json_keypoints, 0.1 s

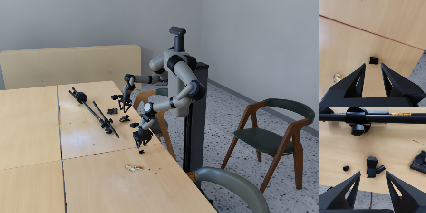R 335 -313 93, 25 4 -97, 20 -98 1, 65. L 335 190 52, 8 -22 -97, -94 -33 0, 40. Base. Camera 704 1616 832, -30 -89 -34, -95 32 0
{"right": {"points": [304.8, -317.9, 209.3, 326.8, -271.2, 93.0, 343.9, -354.2, 93.7]}, "left": {"points": [325.6, 215.5, 169.1, 306.4, 179.5, 52.2, 363.3, 199.6, 52.3]}, "base": [0.0, 0.0, 0.000]}

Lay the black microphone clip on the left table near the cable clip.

{"right": {"points": [304.8, -318.0, 209.4, 326.8, -271.1, 93.1, 344.0, -354.0, 93.8]}, "left": {"points": [325.6, 216.1, 181.2, 306.0, 179.7, 64.4, 363.8, 199.9, 64.5]}}
